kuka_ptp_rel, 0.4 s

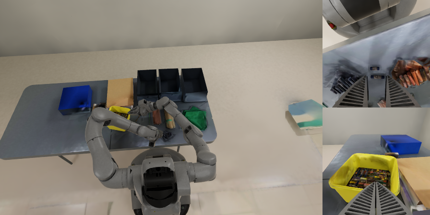R joints -24 -9 -45 -56 14 -14 57, 592 211 124, 8 89 -45, 100 -9 1, 0. L joints -29 25 131 -125 42 8 -56, 434 -11 23, 40 -14 -90, 34 94 1, 39. Camera -184 -6 1325, 56 -3 -83, -7 -100 -1

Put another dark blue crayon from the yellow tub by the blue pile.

L: PTP_REL {A1 -8.80, A2 8.99, A3 -0.68, A4 -8.82, A5 -3.86, A6 -4.75, A7 -0.89}
L: GRIP(39.2)
